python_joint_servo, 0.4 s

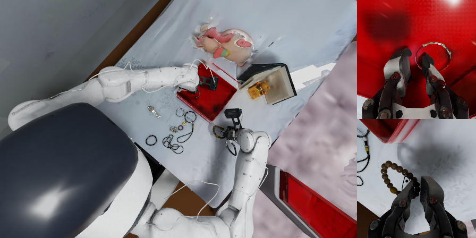R joints -42 -40 44 -85 -19 -20 79, 431 -257 92, 3 33 -94, 69 -69 -22, 10. L joints 24 -92 -18 -39 45 -17 -59, 527 12 22, 20 -13 -97, -85 -51 -10, 16. Camera 226 -116 1102, 10 8 -99, 64 -77 0
right.servo_j([-0.735, -0.704, 0.761, -1.482, -0.328, -0.355, 1.379])
right.gripper.move(0.010)
left.servo_j([0.426, -1.602, -0.308, -0.684, 0.792, -0.300, -1.036])
left.gripper.move(0.016)

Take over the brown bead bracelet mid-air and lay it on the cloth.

right.gripper.move(0.000)
left.servo_j([0.421, -1.466, -0.353, -0.987, 0.736, -0.209, -1.205])
left.gripper.move(0.017)
